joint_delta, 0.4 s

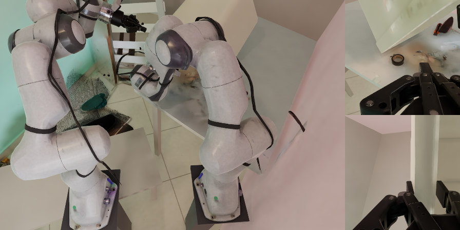R joints 26 43 10 -113 -110 47 61, 583 -155 314, 37 -68 64, 40 -51 -77, 38. L joints 16 47 -23 -74 -50 105 -67, 719 36 240, -6 -91 -42, -100 7 0, 1. Camera -300 -9 916, 58 -7 -81, -7 -100 4

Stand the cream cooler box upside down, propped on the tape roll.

R513497504459515479549463 L500500500500500500500499
